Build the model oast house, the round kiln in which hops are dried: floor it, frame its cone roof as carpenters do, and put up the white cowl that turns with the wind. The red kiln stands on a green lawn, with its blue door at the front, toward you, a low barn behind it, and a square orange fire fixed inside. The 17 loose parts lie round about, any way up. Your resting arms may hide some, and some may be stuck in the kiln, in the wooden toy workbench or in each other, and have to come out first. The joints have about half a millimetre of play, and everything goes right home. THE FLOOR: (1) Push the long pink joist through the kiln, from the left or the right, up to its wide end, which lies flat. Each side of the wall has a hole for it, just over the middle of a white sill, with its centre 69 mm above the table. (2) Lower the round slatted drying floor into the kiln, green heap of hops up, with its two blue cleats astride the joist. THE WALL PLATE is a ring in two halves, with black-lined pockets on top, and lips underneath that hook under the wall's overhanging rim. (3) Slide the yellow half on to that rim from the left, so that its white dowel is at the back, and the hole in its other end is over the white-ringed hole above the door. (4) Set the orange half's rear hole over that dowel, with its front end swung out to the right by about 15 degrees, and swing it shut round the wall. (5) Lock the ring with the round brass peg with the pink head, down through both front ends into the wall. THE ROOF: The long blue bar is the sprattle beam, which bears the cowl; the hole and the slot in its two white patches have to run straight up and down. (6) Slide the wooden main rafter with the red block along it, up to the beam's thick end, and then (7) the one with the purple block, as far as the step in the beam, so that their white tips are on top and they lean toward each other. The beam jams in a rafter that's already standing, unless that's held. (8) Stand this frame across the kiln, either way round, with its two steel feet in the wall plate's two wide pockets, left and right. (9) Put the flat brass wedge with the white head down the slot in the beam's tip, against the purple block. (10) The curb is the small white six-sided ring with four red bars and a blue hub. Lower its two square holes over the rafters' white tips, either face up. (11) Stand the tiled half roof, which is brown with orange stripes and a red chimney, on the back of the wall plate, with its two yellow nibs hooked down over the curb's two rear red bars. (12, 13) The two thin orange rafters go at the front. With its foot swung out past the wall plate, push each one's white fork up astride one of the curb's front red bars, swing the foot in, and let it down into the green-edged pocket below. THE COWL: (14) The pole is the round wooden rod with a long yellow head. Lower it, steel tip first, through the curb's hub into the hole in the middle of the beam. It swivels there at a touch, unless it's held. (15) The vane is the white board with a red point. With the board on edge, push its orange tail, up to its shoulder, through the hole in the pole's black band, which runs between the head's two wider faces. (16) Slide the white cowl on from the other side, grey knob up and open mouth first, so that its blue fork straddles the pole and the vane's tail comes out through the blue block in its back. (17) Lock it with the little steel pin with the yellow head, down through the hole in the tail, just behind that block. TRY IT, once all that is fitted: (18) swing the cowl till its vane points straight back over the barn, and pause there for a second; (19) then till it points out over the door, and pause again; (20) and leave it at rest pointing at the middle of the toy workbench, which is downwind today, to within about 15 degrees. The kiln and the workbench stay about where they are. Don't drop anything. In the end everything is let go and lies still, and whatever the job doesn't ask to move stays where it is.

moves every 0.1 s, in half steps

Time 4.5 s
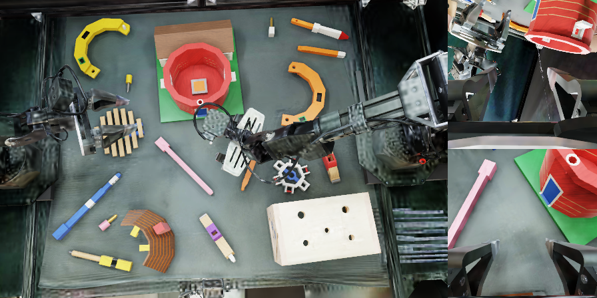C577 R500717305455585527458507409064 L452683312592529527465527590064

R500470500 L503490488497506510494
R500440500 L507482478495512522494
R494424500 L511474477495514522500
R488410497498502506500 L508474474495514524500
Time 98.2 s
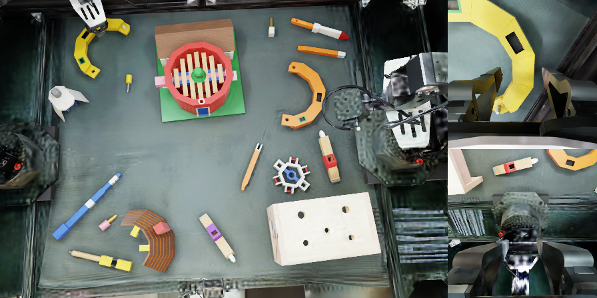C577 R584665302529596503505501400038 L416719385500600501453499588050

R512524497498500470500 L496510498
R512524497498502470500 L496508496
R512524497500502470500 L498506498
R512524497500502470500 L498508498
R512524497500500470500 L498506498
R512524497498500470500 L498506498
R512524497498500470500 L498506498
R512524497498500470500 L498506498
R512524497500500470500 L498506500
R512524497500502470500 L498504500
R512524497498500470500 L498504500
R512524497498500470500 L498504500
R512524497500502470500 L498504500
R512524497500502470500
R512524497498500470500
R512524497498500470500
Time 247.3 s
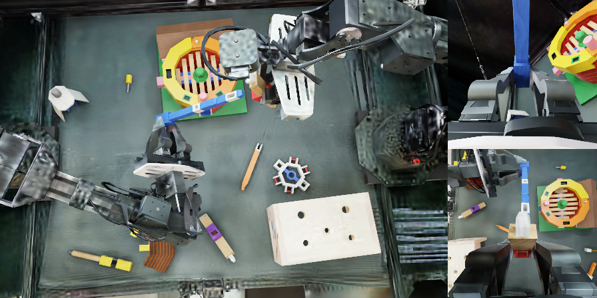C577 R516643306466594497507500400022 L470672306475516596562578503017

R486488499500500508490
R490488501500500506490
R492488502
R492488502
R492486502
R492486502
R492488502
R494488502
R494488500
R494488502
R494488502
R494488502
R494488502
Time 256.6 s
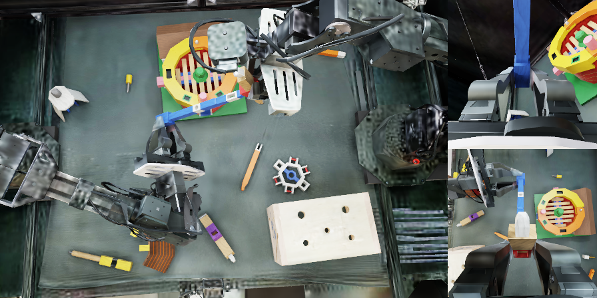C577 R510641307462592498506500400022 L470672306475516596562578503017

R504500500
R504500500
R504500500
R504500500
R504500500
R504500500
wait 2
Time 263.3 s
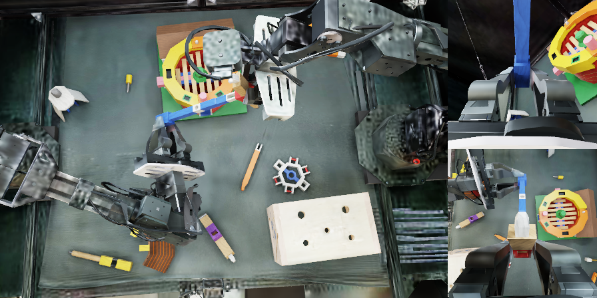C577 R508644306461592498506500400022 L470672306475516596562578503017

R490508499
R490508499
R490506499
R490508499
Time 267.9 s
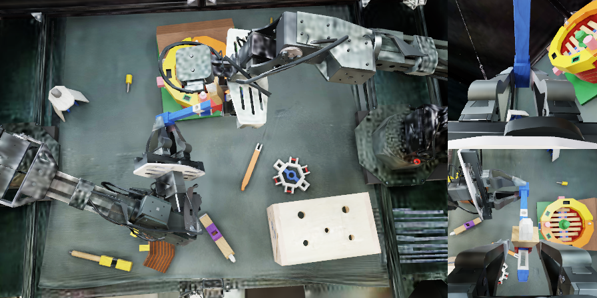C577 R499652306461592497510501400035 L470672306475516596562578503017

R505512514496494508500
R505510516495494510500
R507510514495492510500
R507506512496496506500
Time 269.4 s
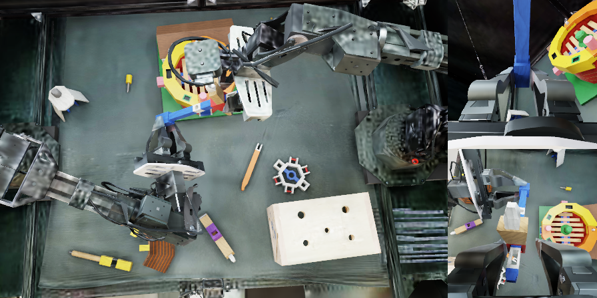C577 R499654308456590492515498401036 L470672306475516596562578503017

hold
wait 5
R500500502500500500465
R500500502500500500465
R500500502500500500478
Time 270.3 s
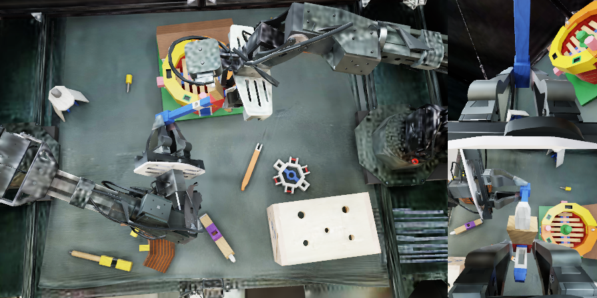C577 R499654308456589491515498401022 L470672306474516595562578504017

R500500502500502500479
R500500502500502500479 L502500496
R500500502500500500479
R498502500500500506490
R494502500499502510490
R494502500500500504490
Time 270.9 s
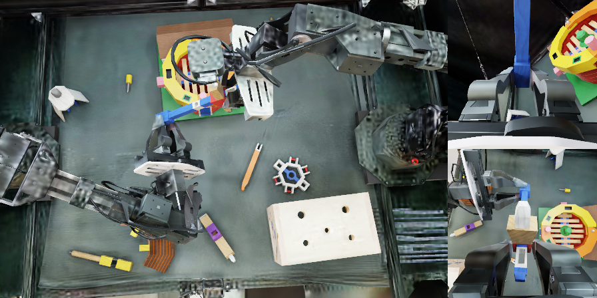C577 R499654308454588491514498401022 L470672306474516595562578504017

R492502500502500496490
R490504499503500490490
R488504499503500486490
R486506497503500490490
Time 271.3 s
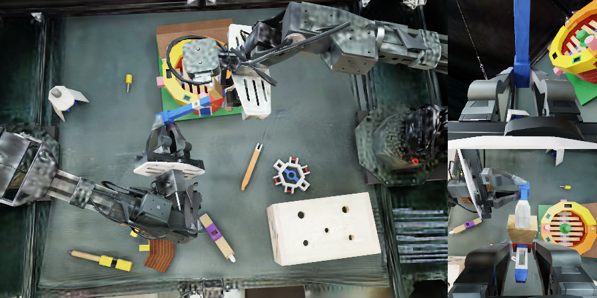C577 R499654308458590492514498401022 L470672306474516595562578504017

R484508495
R482510495500500504490
R480512495500500508490
R482510495500500506490
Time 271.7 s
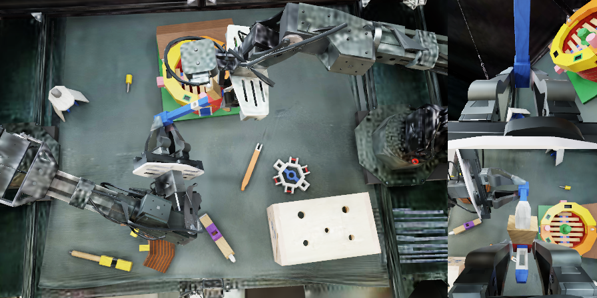C577 R499654308457590492514498401022 L469672306473516595562579504017

R484508497 L506498502
R486508495500500502515 L506498502
R486508495500500502515 L506498502
R486508495500500502513 L506498502
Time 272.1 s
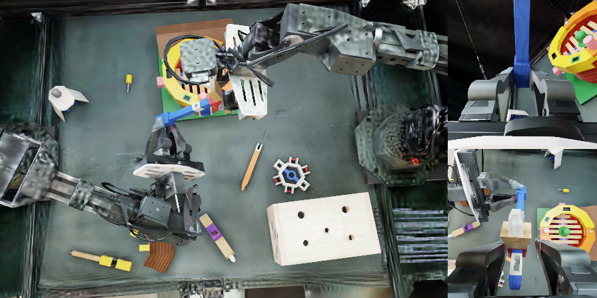C577 R498654308455589493514499401035 L470672305475516596563578503017

R492512494 L500500504
R494512494 L500500506
R494512494 L500500506
R494512494 L500502506
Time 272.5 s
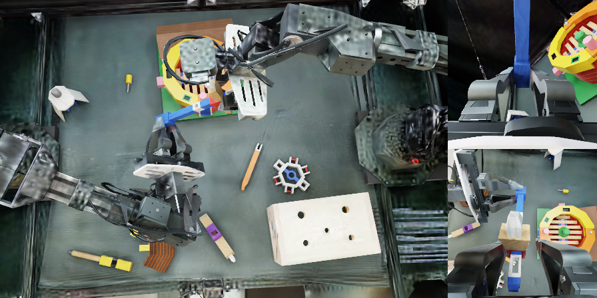C577 R497654308455589493514499401036 L470672305476515596562578503017

R494510494 L500500504
R496508494 L500500506
R496506494 L500500506
R496508494 L500500506
R496506494 L500500506
R496508494 L498502504
R496508494 L498502504
R496508494 L498502504
R496508494
R496508494 L498502504
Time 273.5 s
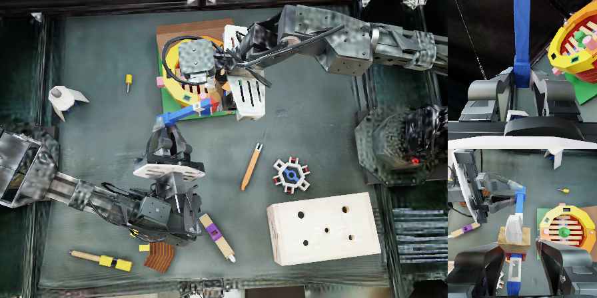C577 R497655308455589493514499401036 L470672305476516596562578503017

R498504494
R498502494
R500500494
R500500494
R500500496
R500500496
R500500496
R500500496
R500500496
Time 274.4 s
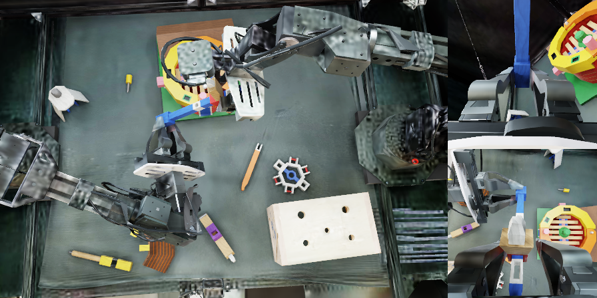C577 R497655308456589493514499401036 L470672305475516596562578503017

hold
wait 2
R504496500496498500500
R508494504496496500500
R510494507
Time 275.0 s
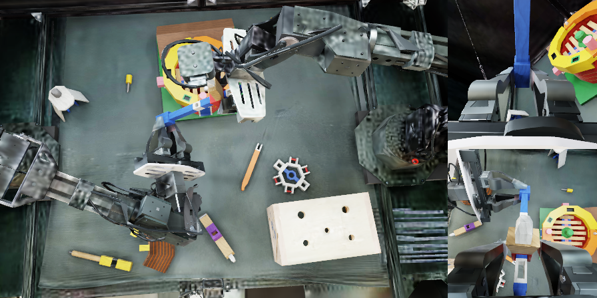C577 R497655307457590491516497401036 L470672305475516596562578503017

R511490513496498500500
R513488513496496500500
R513486515
R507484510
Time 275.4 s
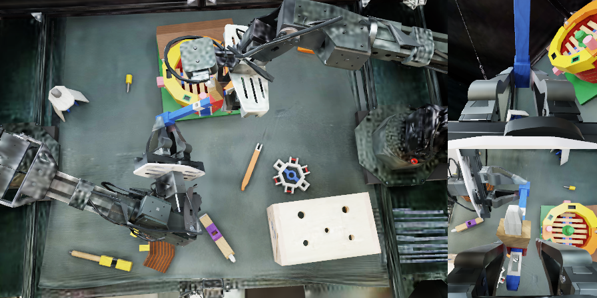C577 R499656309459590488518495402036 L470672305475516596562578503017

R504484506
R504484504
R502484504
R502484506
R502484506
R502484506
R502484506
R502484506
R504486504
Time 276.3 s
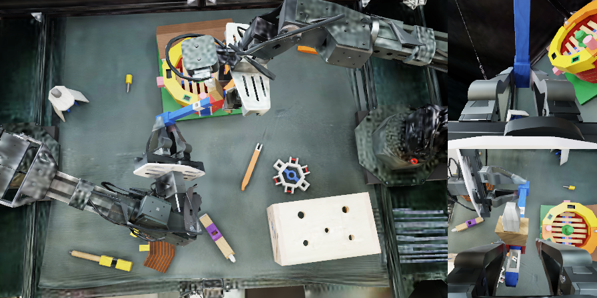C577 R499655309458590488518495402036 L470672305475516596562578503017

R500488502
R500492502
R500496502
R500496502
R500496502
R500496502
R500496502
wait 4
R498496502
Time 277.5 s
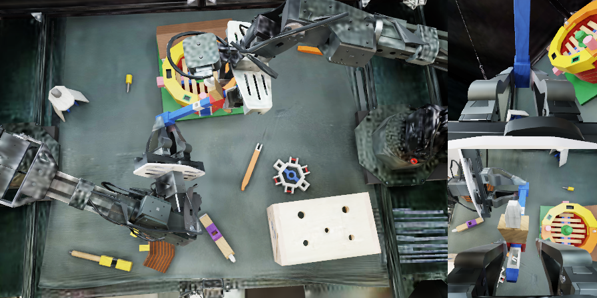C577 R499654309457590488518495402036 L470672306475516596562578503017

hold
R500498502498500500464
R500500502498500500464
R500502504500502500477
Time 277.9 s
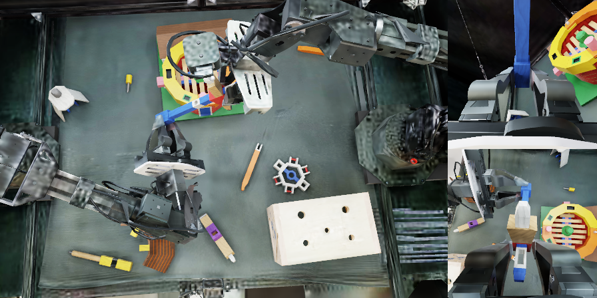C577 R499653309457589487518494402022 L470672306474516595562578504017

R500504502500500500479
R500504504500502500479
R498502504500502500479
R496502502500502506490 L502498496
R494504502499502510490
R494504502500502504490
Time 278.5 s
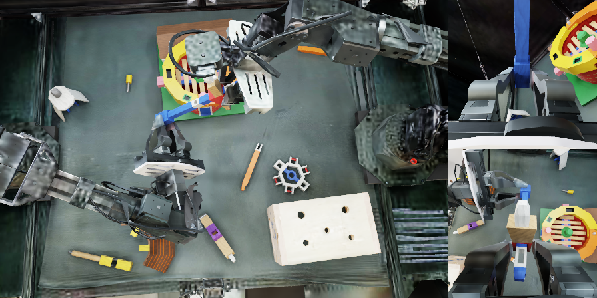C577 R499653309455588487518495402022 L470672306474515595562578504017

R494506502500500496490 L502500496
R492508502501500490490 L504502496
R490510499503500486490 L502502498
R488512497503500490490
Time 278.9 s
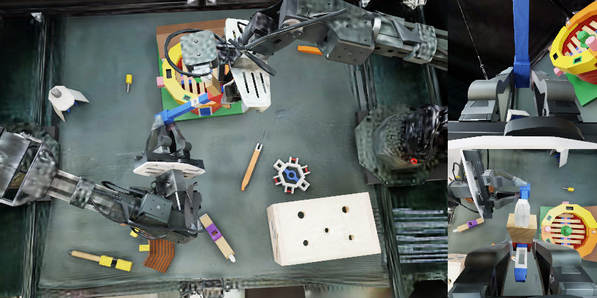C577 R499653309458590488518495402022 L470672306474515595562578504017

R486514495
R486516497500500502490
R484518497498500506490
R484516495 L504500498
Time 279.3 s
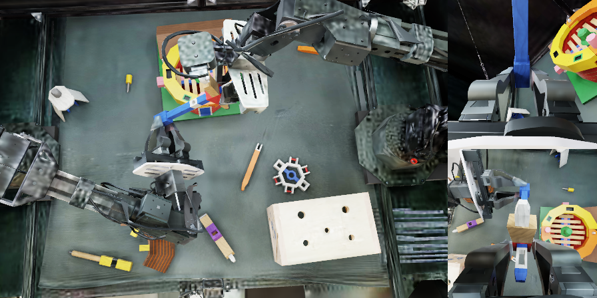C577 R498653309458590488518495402022 L469672306473516595562578504017

R486514495 L506498498
R488514497500502500515 L506496500
R490514497500502500515 L508496500
R490514497500500500513 L508498500
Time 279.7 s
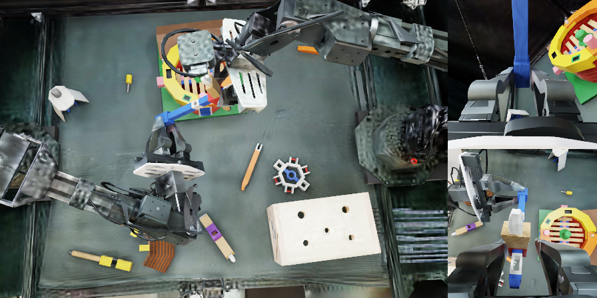C577 R497653310456589488518496402035 L470672305475516595562579503017

R496518494
R498518494 L500498504
R498518494
R498518494 L500498504
R498518494
R498518494
R498518494
R498518494
R498518494
R498518494
R498518494
R498518494
R498518494
R498518494
R498518494
R498518494
R498518494
R498518494
R498518494
R498518494
R502512494500500492500
R504506492503500488500
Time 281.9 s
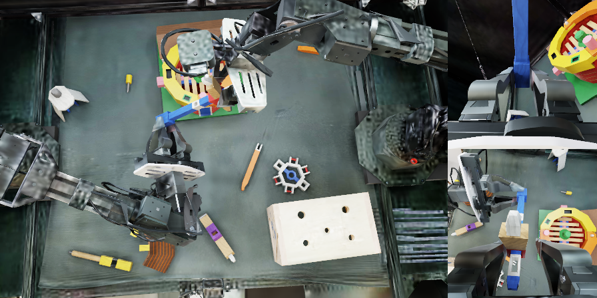C577 R497653310456589488517496402036 L470672305475516596562578503017

R504500492505502486500
R504498492505500486500
R502502492505500490500
R500508492502500492500
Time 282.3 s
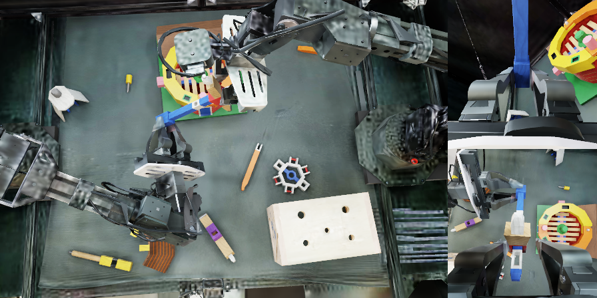C577 R498650310460591491516498401036 L470672305475516596562578503017

R498512492
R496514492
R496514494
R496514492
R496514492
R496514492
R496514492
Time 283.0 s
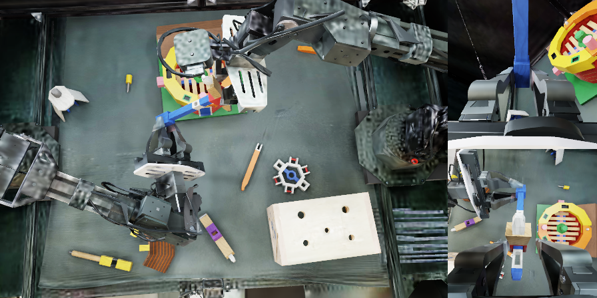C577 R498650310461592492516498401036 L470672305475516596562578503017

R496514492
R498512494
R498508498
R500504498
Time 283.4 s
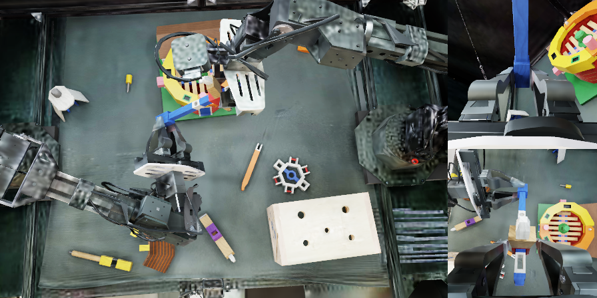C577 R498652309462592492516498401036 L470672306475516596562578503017

hold
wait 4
R500502498500500500464
R500502500500500500464
R500502500500500500478
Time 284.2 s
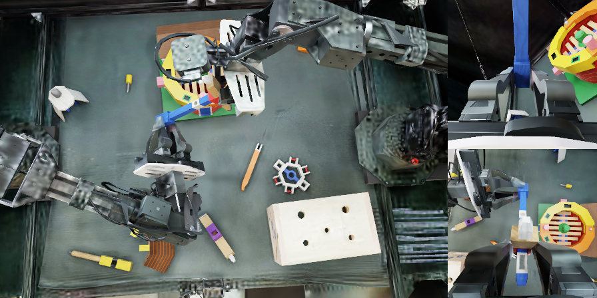C577 R498652309462592492516498401022 L470672306475516596562578503017

R500502502500500500479
R500502502500500500479
R500502502500500500479
R498504502500500496490
R498508502501500490490
R496508500500500494490
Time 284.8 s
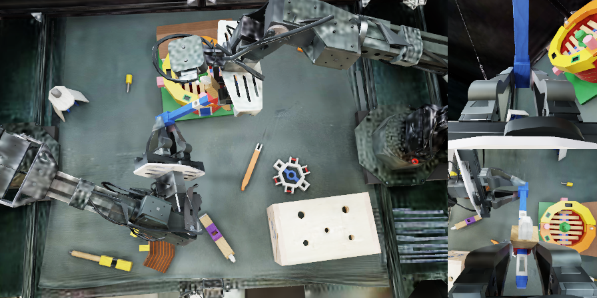C577 R497652309465593491516497401022 L470672306475516596562578503017

R496506500500500504490
R496506498499500512490
R496504498497500516490
R496506498497500510490
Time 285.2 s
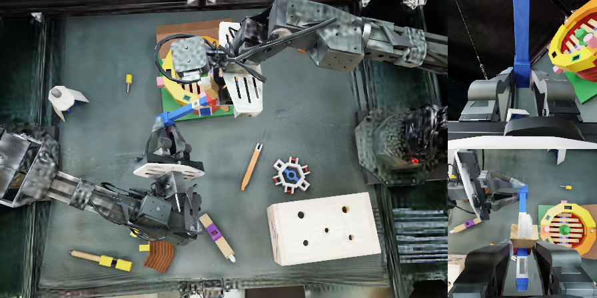C577 R497653309460591491516497401022 L470672305474516595562579503017

R494506498
R492508498500498496490
R490508499500498494490
R490508497
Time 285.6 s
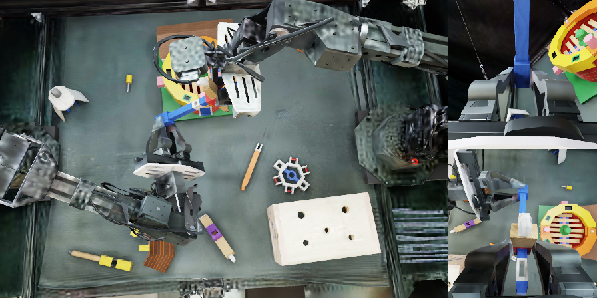C577 R496654309462592491516497401022 L470672305475516595562578503017

R492506498
R496504498502500500515
R496502498502500500515
R496502498500500500513
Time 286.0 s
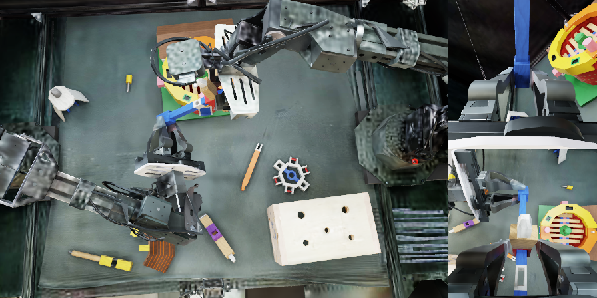C577 R496654308462592491516498401034 L470672306476515596562578504017

L498502498
L498502498
L496502498
L496502498
L496502498
L496502498
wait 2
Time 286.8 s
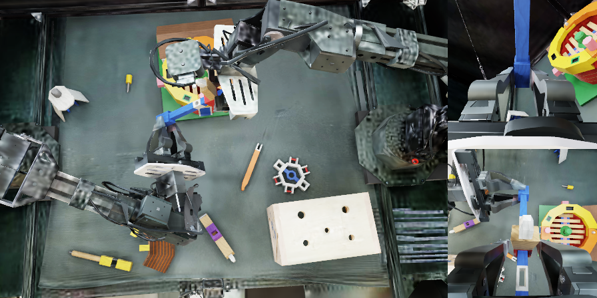C577 R495654308462592491516497401036 L470672306475515596562578503017

hold
hold
hold
R502500502496502500500
R504500504492504502500
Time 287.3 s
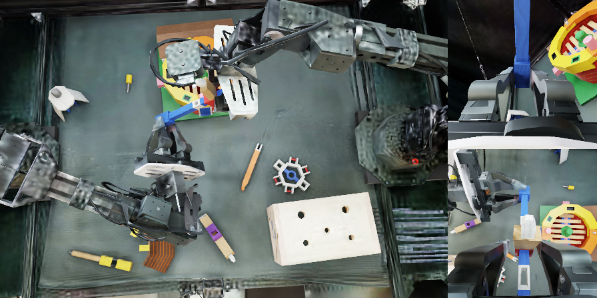C577 R495654308462592490516496401036 L470672306475516596562578504017

R504500506492504502500
R504504508
R506506506
R506506504
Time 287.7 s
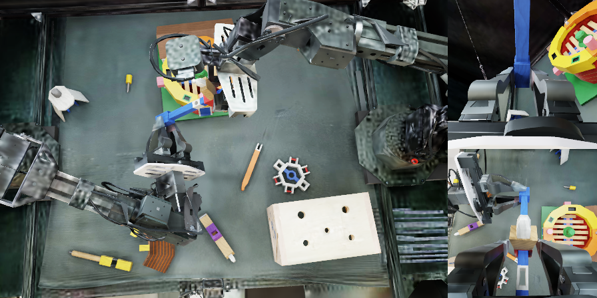C577 R495654308461591488515493401036 L470672306475516596562578503017

R506504504
R506504506
R506504506
R506504504
R506504506
R506504504
R506504506
R506504504
R504500504
hold
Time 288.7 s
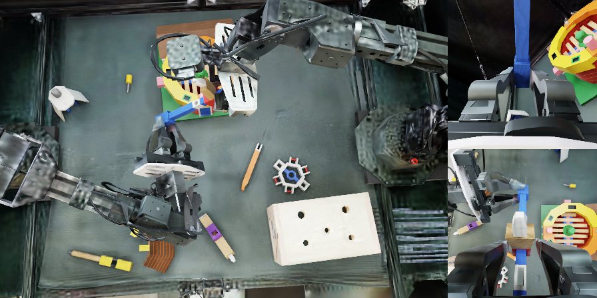C577 R495655309462592488514493401036 L470672306475516596562578503017

hold
hold
hold
hold
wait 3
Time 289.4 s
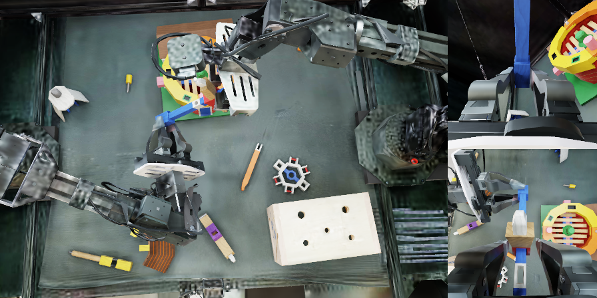C577 R496655309462592488515493401036 L470672306475516596562578503017

R500500498500500500465
R500502498500500498465
R500502498500500498478
R500500500502500500479
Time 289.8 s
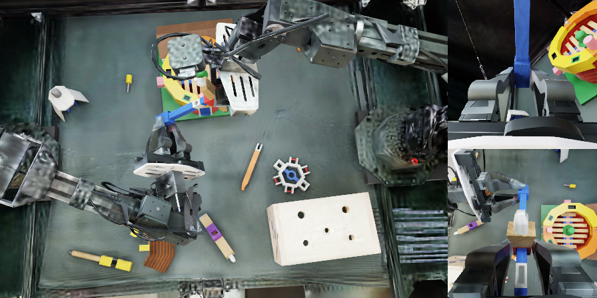C577 R496655309462592488515493401022 L470672306475516596562578503017

R500500500502500500479
R500500500500500500479
R496500500500500504490
R494502498499500510490
R494502498500500504490
R492502498500500498490
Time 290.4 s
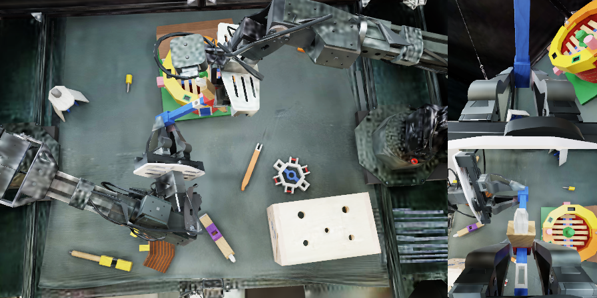C577 R496655308459590488514493401022 L470672306475516596562579503017

R492504500503500490490
R490504497503500486490
R488506497503500490490
R486508497
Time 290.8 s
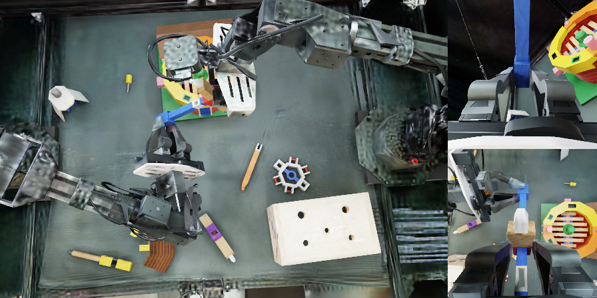C577 R495655308464593488514493401022 L470672306475516596562578504017

R484510495500500502490
R482508495500500506490
R486510497
R492508498
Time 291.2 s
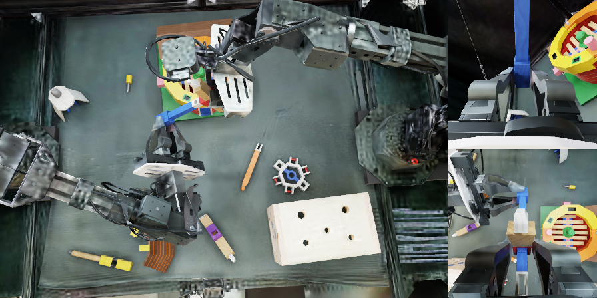C577 R494656308462592489514493401022 L470672306475516595563578504017

R494508498500500500515
R496504498500500500515
R496504498500500500513
R498504498
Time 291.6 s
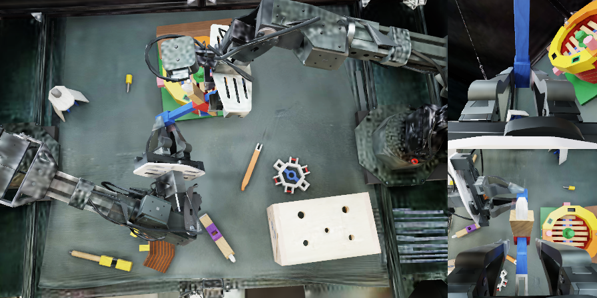C577 R493656308461591489514494401035 L470672306475516596562578503017

R498504498
R498504498
R498506498
R498504498
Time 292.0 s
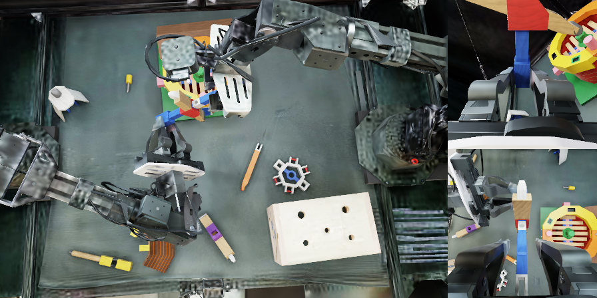C577 R493656308461591489514494401036 L470672306475516596562578503017

R498504498
R498504498
R498504498
R498504498
